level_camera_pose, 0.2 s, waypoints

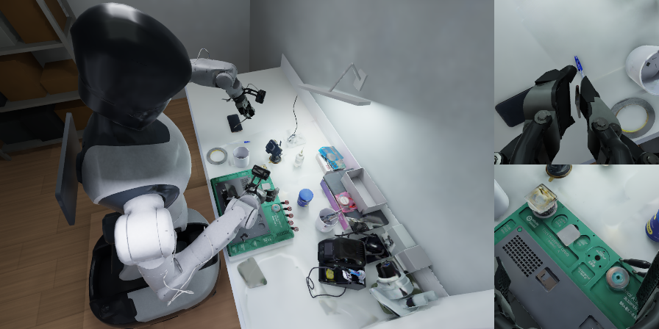R 81 917 534, 40 51 77, 89 1 -46, 121. L 17 881 918, 42 91 -8, -20 0 -98, 3. Camera 1085, 0 82 58, 100 -1 0
R520729384540551577589501454121 L504720479542591492480500402003

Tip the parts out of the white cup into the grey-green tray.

R516731391533550580593500462121 L504720479541591492480501402000
